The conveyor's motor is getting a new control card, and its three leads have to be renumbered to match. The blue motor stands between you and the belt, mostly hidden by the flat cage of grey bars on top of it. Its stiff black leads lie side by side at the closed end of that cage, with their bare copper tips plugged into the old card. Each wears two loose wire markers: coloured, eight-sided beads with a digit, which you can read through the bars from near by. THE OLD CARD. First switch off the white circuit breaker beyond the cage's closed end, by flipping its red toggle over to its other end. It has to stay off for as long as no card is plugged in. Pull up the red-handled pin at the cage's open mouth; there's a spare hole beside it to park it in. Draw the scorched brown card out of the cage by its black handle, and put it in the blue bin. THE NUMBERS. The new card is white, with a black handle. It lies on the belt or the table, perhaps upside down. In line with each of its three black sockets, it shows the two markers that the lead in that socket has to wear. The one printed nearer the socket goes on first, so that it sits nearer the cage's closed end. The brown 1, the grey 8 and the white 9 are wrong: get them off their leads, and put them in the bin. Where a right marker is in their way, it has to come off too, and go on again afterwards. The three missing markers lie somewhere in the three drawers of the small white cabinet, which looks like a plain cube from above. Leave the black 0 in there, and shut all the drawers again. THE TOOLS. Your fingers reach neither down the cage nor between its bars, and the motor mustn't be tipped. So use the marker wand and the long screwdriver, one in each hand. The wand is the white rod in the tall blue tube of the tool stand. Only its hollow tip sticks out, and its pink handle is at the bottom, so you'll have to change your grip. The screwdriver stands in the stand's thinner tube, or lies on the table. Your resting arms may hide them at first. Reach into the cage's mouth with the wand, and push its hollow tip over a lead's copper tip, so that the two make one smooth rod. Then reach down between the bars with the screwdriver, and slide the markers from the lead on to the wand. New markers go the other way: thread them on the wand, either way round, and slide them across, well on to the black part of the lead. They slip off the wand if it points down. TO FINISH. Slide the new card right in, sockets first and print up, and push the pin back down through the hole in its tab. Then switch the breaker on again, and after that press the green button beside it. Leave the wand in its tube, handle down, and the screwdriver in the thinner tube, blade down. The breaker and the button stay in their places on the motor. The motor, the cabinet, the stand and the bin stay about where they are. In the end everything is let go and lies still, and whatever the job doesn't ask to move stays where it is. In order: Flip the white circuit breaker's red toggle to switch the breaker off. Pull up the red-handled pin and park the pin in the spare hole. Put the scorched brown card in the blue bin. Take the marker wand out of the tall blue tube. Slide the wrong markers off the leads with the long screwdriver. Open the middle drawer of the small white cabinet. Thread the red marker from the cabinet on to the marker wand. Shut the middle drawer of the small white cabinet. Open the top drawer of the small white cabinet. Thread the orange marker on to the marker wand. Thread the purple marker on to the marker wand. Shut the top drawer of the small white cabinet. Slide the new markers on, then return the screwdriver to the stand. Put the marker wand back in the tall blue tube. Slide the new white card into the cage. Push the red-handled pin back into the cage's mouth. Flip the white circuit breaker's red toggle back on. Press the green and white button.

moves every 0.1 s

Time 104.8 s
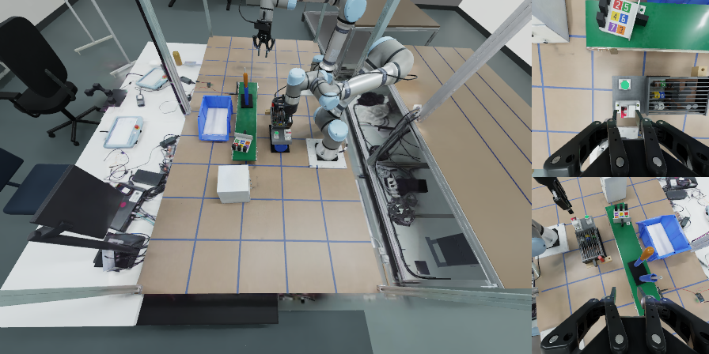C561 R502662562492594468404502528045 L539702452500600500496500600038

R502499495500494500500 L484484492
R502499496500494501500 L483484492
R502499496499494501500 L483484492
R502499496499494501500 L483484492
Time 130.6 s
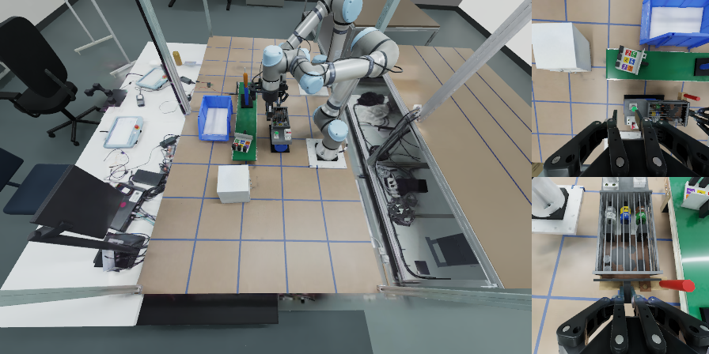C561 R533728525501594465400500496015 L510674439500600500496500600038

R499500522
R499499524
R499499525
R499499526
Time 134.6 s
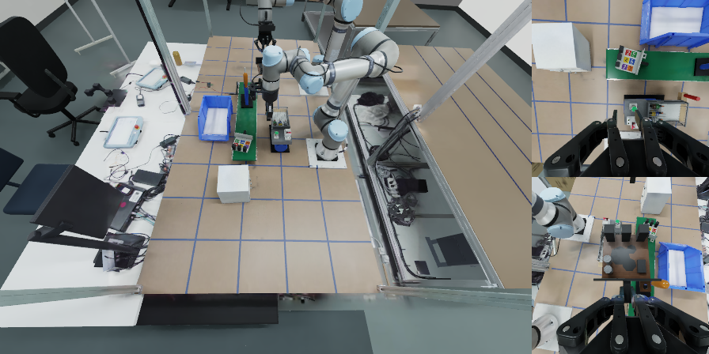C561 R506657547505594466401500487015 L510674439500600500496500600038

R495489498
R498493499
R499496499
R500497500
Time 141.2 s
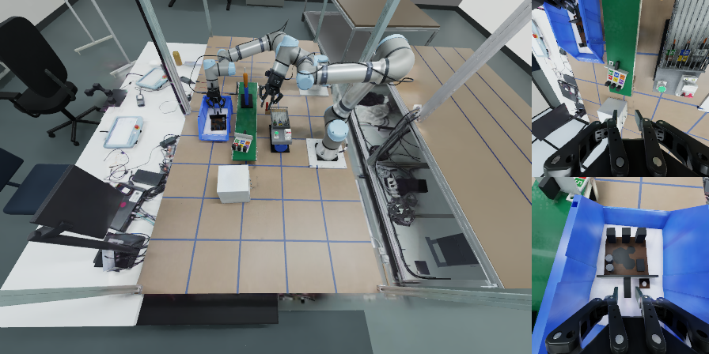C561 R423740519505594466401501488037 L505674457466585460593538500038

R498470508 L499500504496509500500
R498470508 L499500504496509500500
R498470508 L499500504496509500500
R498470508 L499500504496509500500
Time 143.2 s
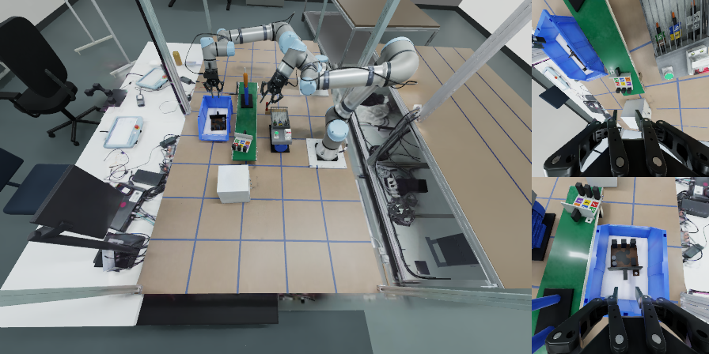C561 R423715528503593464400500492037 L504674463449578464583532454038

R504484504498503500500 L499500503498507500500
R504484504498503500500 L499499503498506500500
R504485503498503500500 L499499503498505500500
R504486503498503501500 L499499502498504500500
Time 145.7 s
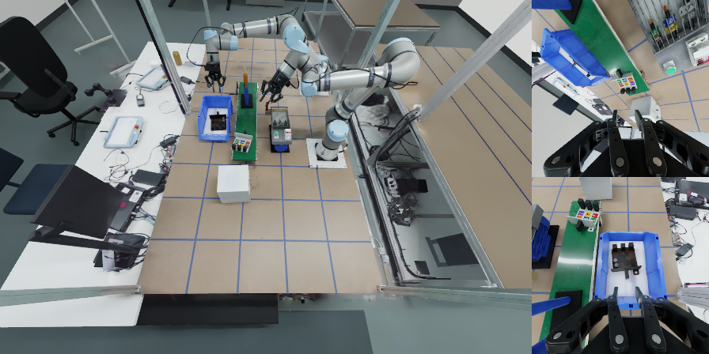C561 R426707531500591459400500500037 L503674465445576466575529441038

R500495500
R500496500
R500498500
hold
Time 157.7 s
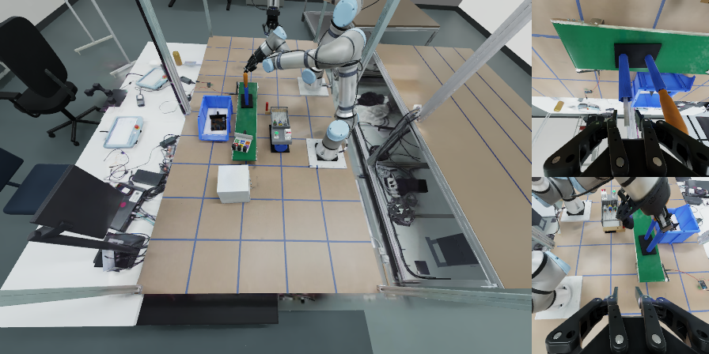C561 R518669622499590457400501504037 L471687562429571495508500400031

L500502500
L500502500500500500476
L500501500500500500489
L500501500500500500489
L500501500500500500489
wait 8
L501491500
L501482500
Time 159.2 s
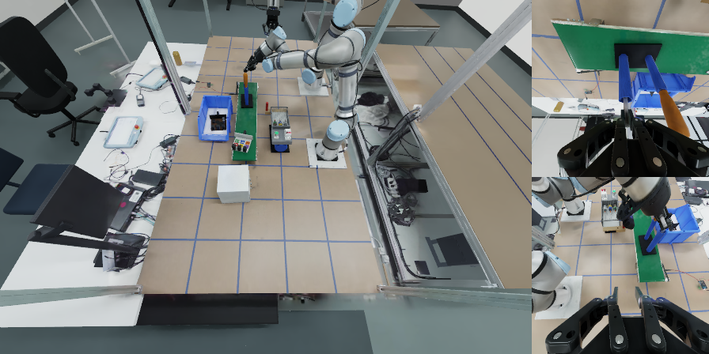C561 R518669622499590457400501504037 L471687562430571495508500400010

L501460500
L501438499
L501419499
L501408499
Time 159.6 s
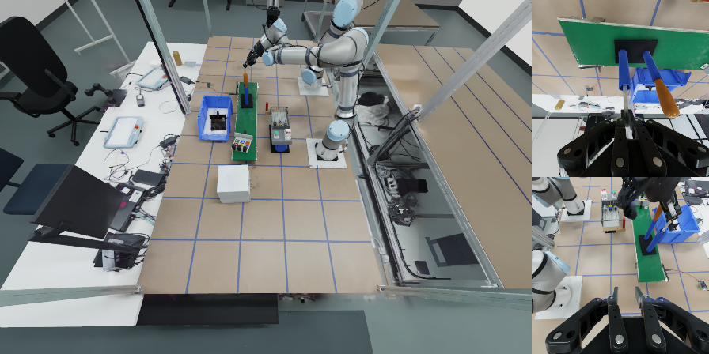C561 R518669622499590457400501504037 L471676562430571494508499400010

L501426499
L501423499
L502420499
L502420499
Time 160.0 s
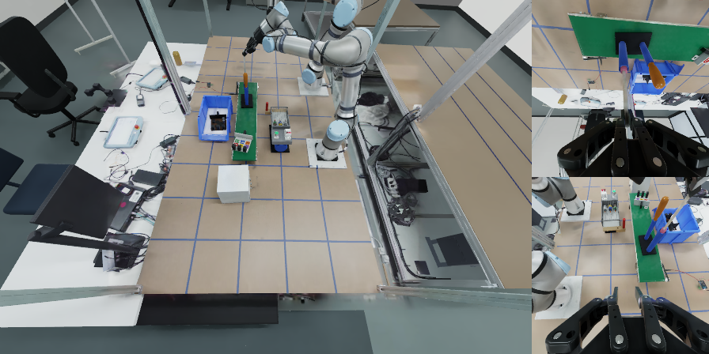C561 R518669622499590457400501504037 L471660562430571494508499400010

L502420500
L505437500503498499490
L506453501504496497490
L510469501507493494490
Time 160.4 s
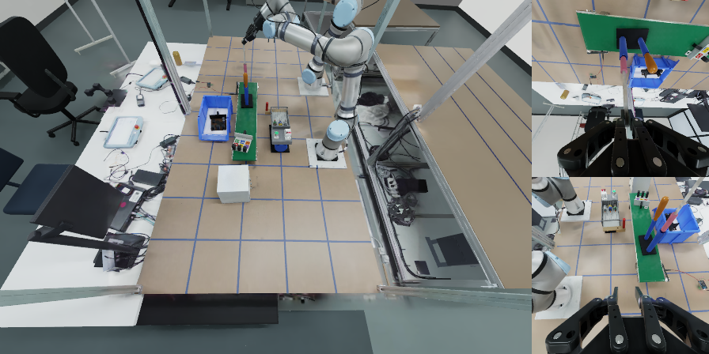C561 R518669622499590457400501504037 L471643562431572494509501400010

L513481502510491492490
L517489504513488488490
L520494505516485485490
L522497505518483483490
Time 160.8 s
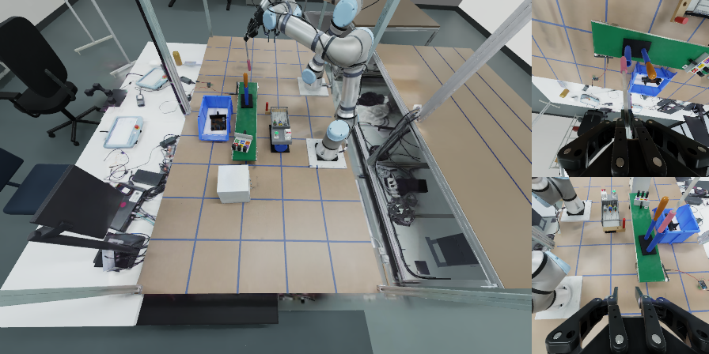C561 R518669622499590457400501504037 L475640563438579496519509402010

L523498506520482482490
L524499506520482481490
L524499506520482482490
L519499505515486486490
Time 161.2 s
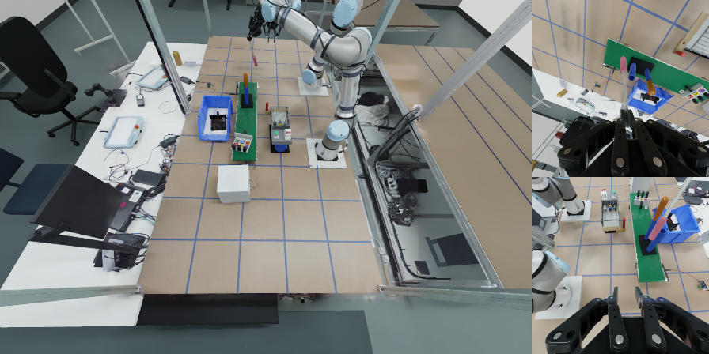C561 R518669622499590457400501504037 L480640565452587501535521409010

L517499505514486486490
L516499505514487487490
L515499504513488488490
L515499504513488488490
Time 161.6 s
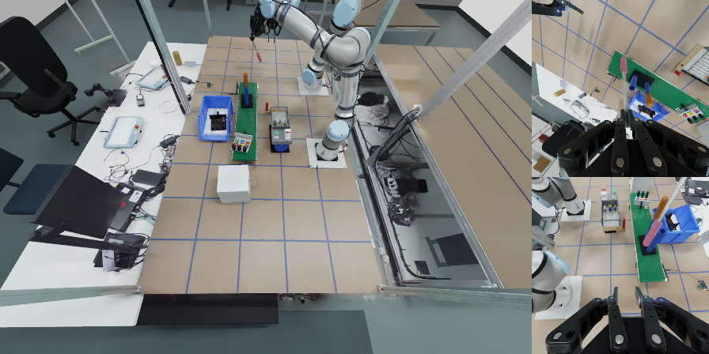C561 R518669622499590457400501504037 L484640566460592506546526415010

L514498504512489489490
L514497504511490490490
L513496503510491491490
L512496503510491492490
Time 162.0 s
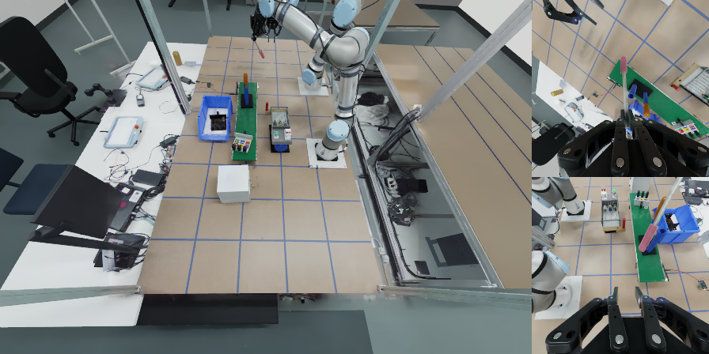C561 R518669622499590457400501504037 L487641567469594512557529423010

L511496502509492492490
L510496502508493493490
L509496502508493494490
L509496502507494494490
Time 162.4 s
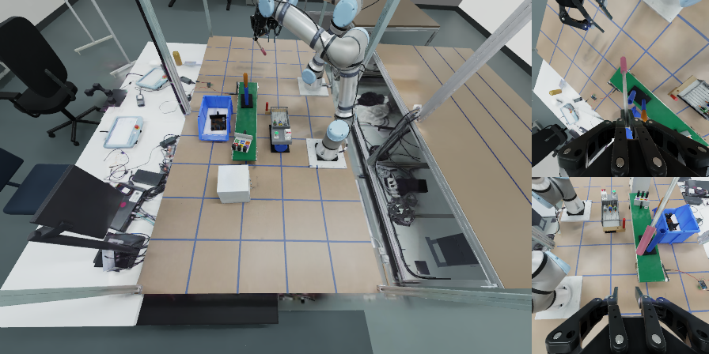C561 R518669622499590457400501504037 L489641568474595517564530429010

L508495501506494495490
L507497501505495496490
L506497501505496496490
L506497501504496497490
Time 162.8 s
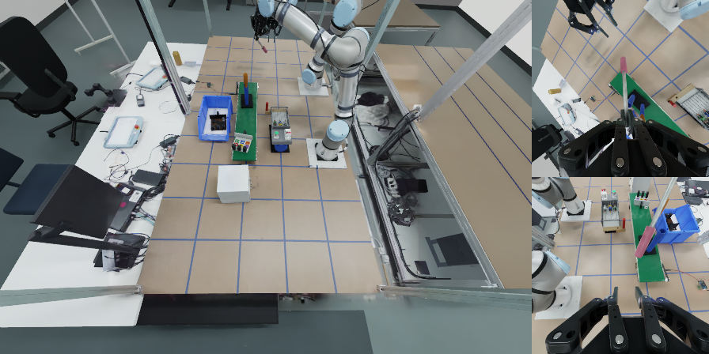C561 R518669622499590457400501504037 L491640568478595520568530433010

L506497500504497497490
L506497500504497497490
L506497500504497497490
L506497500504497497490
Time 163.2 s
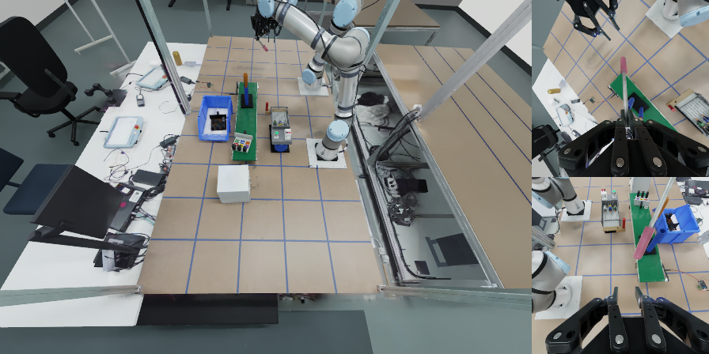C561 R518669622499590457400501504036 L492640569480595523571530436010

L506497501504497497490
L505497501504496497490
L505497501504496497490
L505497500504496497490
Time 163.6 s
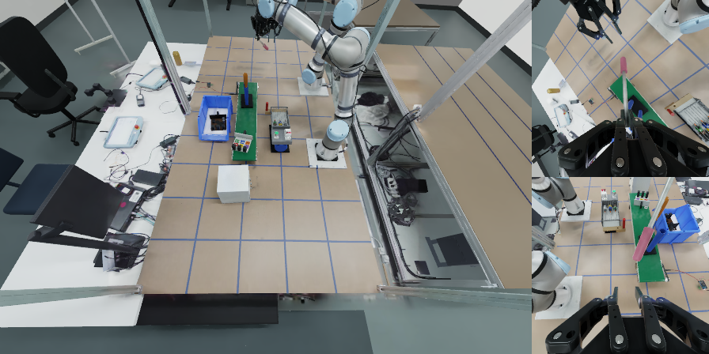C561 R518669622499590457400501504036 L493640569482595525573530438010

L506497500504497497490
L505497500503498498490
L504497500
L503497500
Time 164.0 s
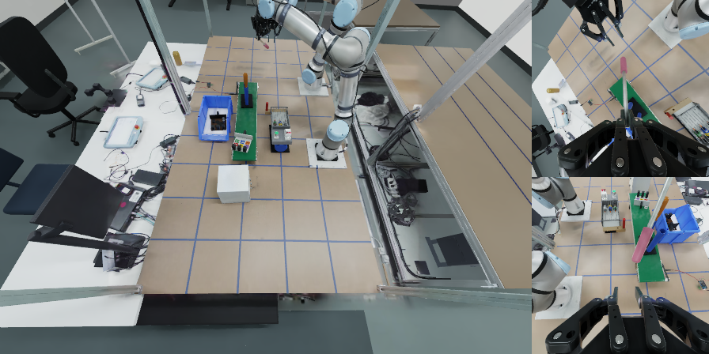C561 R518669622499590457400501504036 L494640569484595527575530441010

L502497499
L501497499
L501497499
L501498499
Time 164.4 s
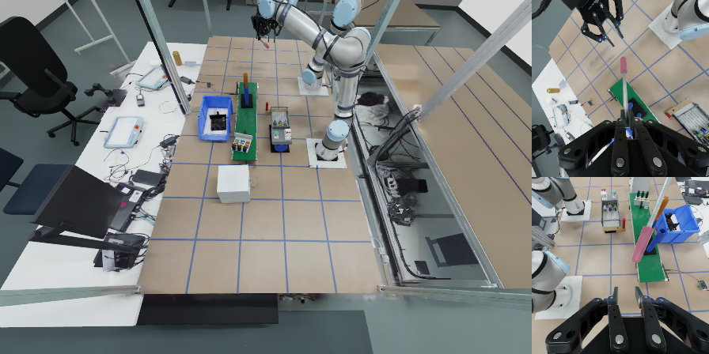C561 R518669622499590457400501504036 L494640569484595527575530441010

hold
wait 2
L499504502501499499490
L499515506504496497490
L500532512509491494490
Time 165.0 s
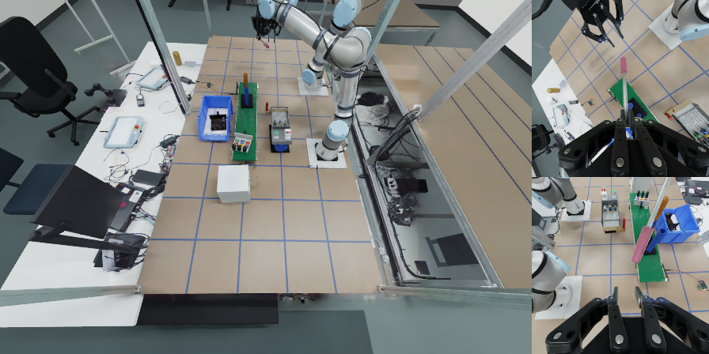C561 R518669622499590457400501504036 L494641569484595528576530443010

L502552518515486489490
L507569522520481485490
L514584522524478481490
L523592520527476477490
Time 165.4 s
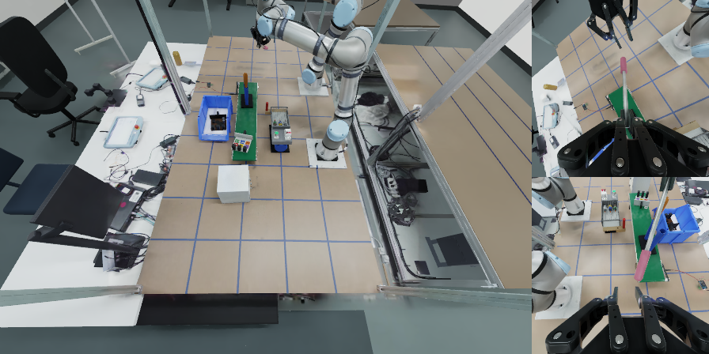C561 R518669622499590457400501504036 L496656574489591540586529459010

L533595515528475475490
L543592510528476473490
L551584504526478473490
L554573499524481475490
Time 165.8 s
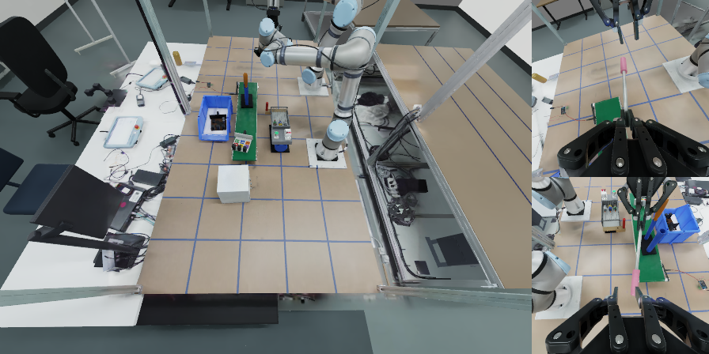C561 R518669622499590457400501504036 L504678577498581559597516483010

L551558496520484478490
L541542496515488483490
L528526497509492489490
L517515498505496493490
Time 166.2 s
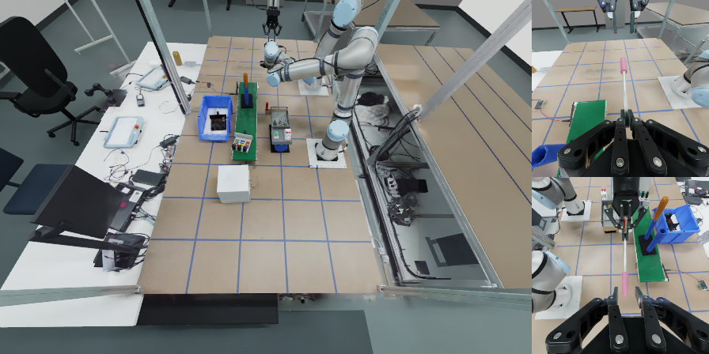C561 R518669622499590457400501504036 L515689576502572569600502495010

L509508499503498496490
L504504499
L502502500
hold
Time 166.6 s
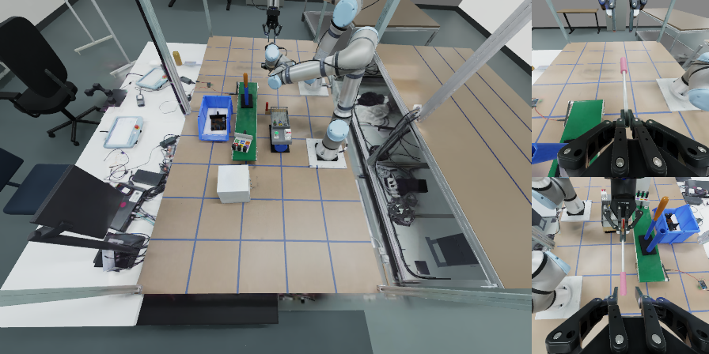C561 R518669622499590457400501504036 L516690576503571571600500496010

hold
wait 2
R500505498
R500510496
R501515494
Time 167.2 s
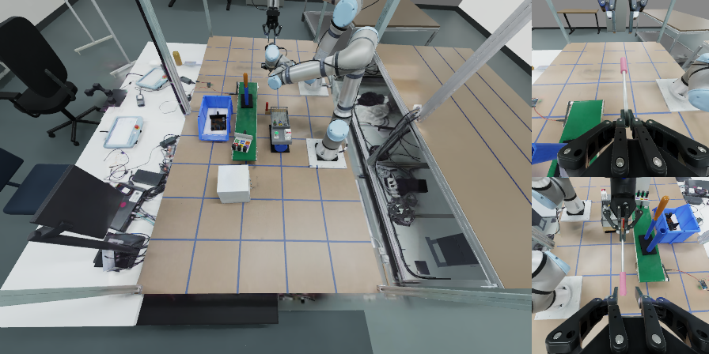C561 R518670622499590457400501504036 L516690576503570571600500496010

R501518492
R501519491
R501520490
R501521490
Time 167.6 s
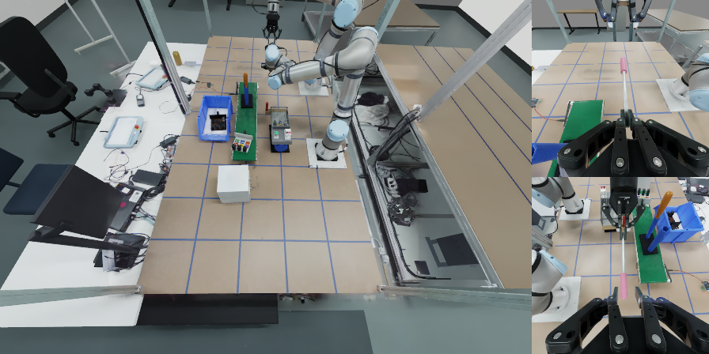C561 R518674620499590457400501504036 L516690576503570571600500496010

R502521490
R502521490
R502521490
R501516492
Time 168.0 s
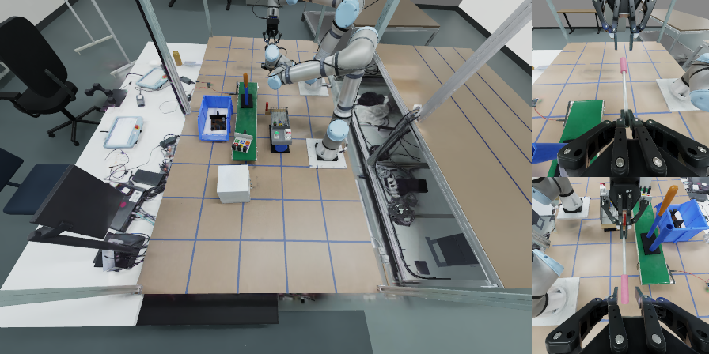C561 R519679617499590457400501504036 L516690576503570571600500496010

R501515493
R501515493
R501513494
R501513494
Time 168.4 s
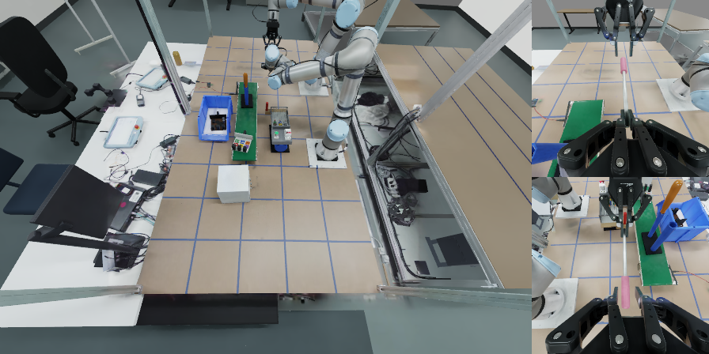C561 R519683616499590457400501504036 L516690576503571571600500496010

R501513494
R501512494
R500512494
R500511494
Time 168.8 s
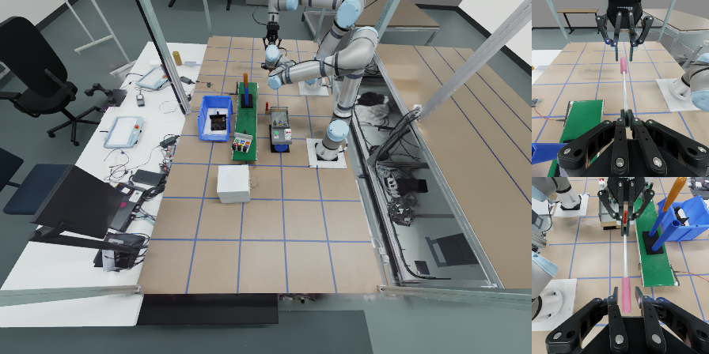C561 R519686615499590457400501504036 L516690576503571571600500496010

R500510494
R500509495
R500508495
R500508496
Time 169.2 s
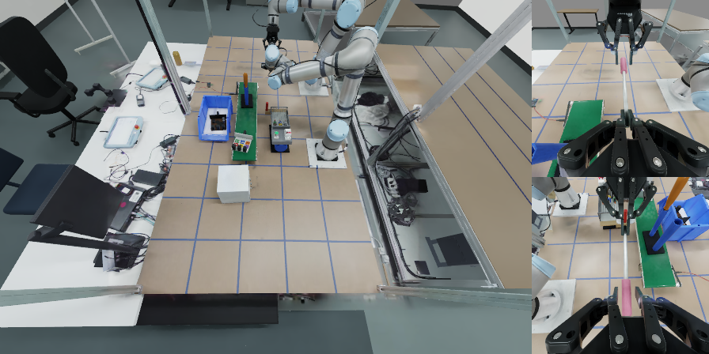C561 R519688613499590457400501504036 L516690576503570571600500496010

R500507496
R500507497
R500506497
R500506497
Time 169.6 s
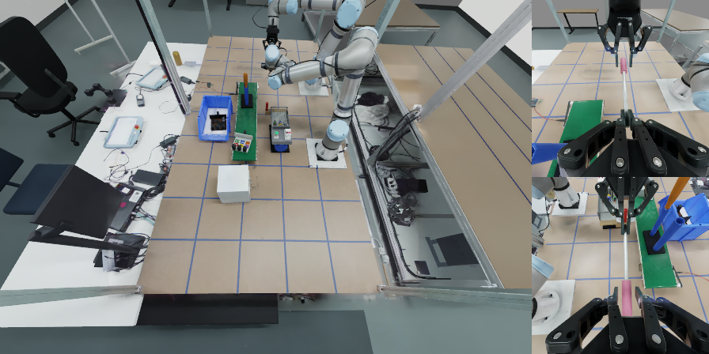C561 R519689613499590457400501504036 L516690576503570571600500496010

R500505497
R500504497
R500504498
R500504498
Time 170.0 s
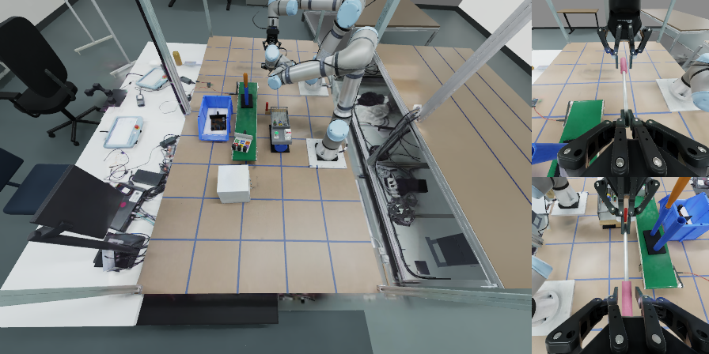C561 R519690612499590457400501504036 L516690576503570571600500496010

R500504498
R500504498
R500504497
R500504497
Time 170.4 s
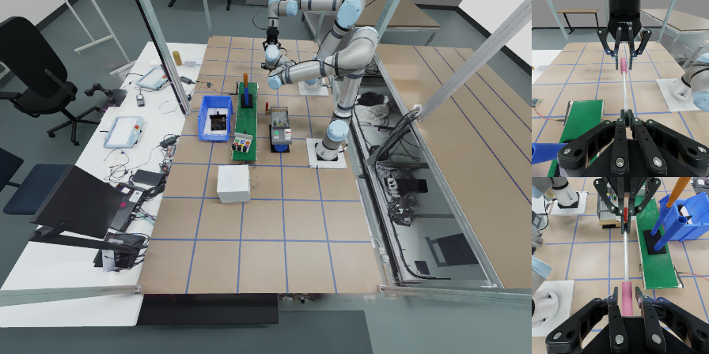C561 R519691612499590457400501504036 L516690576503570571600500496010

R500504497
R500505498
R500504498
R500503499
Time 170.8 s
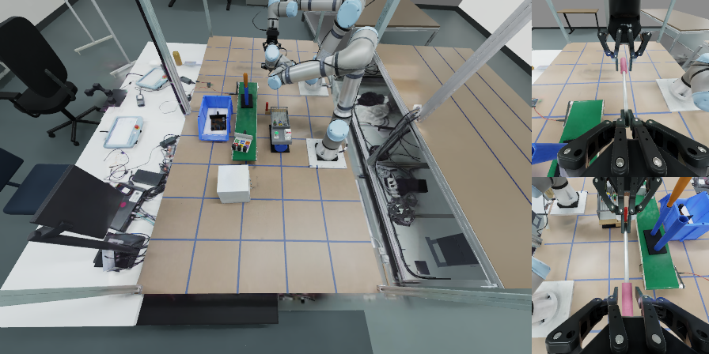C561 R519692611499590457400501504036 L516690576503570571600500496010

R500502499
R500501499500501501464
R500501499500501501464
R500500499500501501464
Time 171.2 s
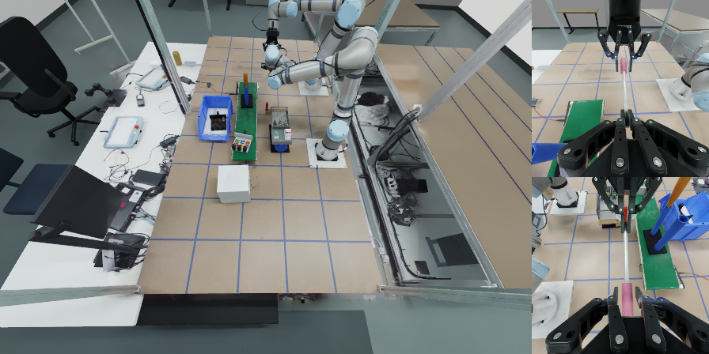C561 R519692611498590457400500504032 L516690576503570571600500496010

hold
R500500500500500500473
R500500500500500500480
R500500500500500500480
R500500500500500500480
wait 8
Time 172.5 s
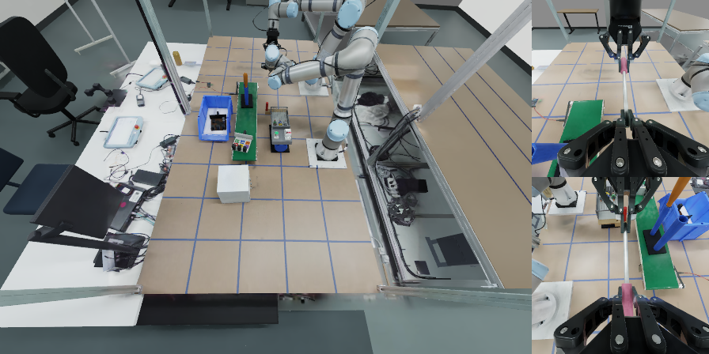C561 R519692611498590457400500505020 L516690576503570571600500496010

L500500500500500500525
L500500500500500500525
L500500500500500500525
L500500500500500500525
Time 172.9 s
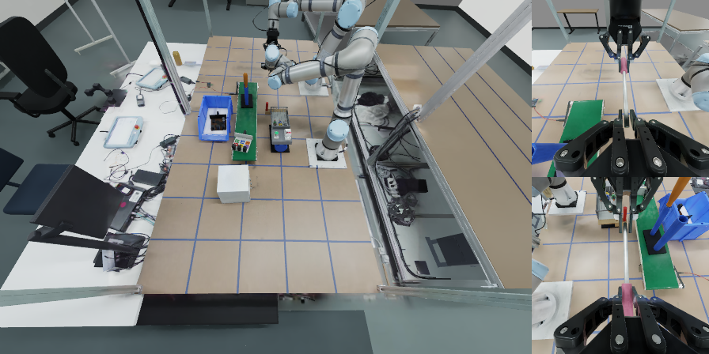C561 R519692611498590457400500505020 L516690576503570571600500496026

L500500500500500500517
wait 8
L499486486
L498471472
L497466468499498498513
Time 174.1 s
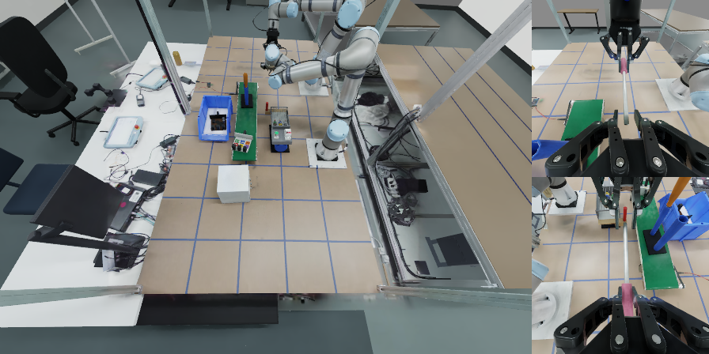C561 R519692611498590457400500505020 L516688574503571571600499496035

L496465469499497496513
L494466474498493491513
L491468479497490487513
L489467482496487482500
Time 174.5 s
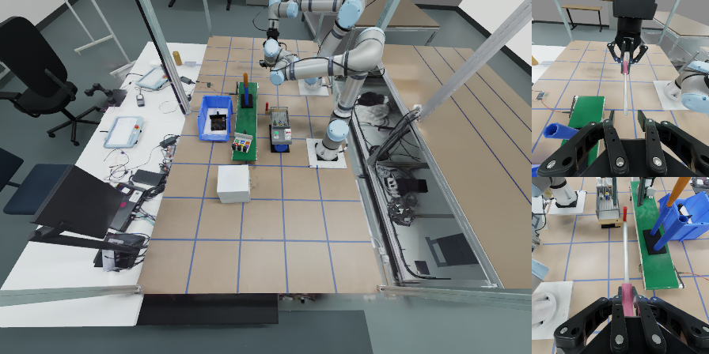C561 R519692611498590457400500505020 L515680567504571570600493501048

L487465484496485478500
L486464485495483476500
L485463485495482475500
L484463485495482474500
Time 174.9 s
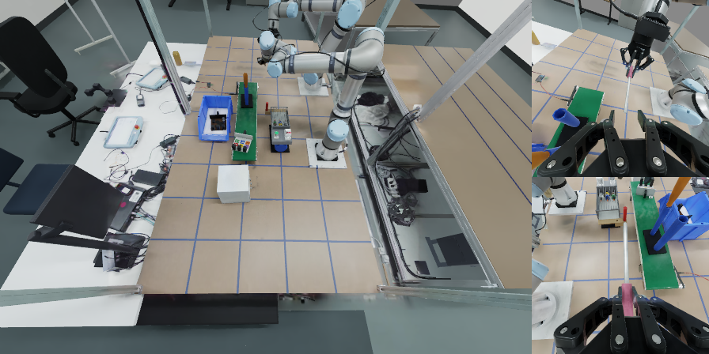C561 R519692611498590457400500505020 L512672563509573568596475515048

L484465485495481474500
L484465485495481473500
L484465486495481473500
L484465486495481473500
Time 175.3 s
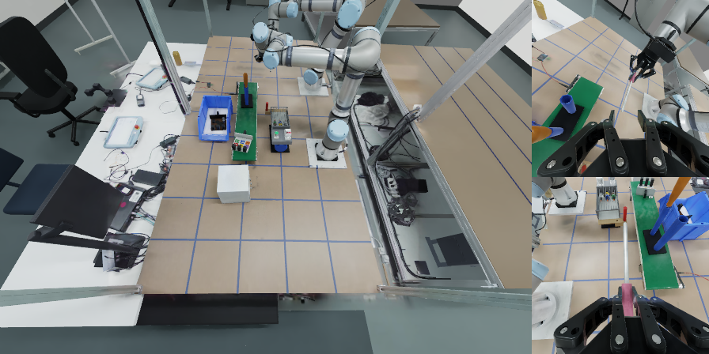C561 R519692611498590457400500505020 L508663560514573567585456530048

L484465486495481473500
L484465485495481473500
L484465485495481473500
L484465485495481473500
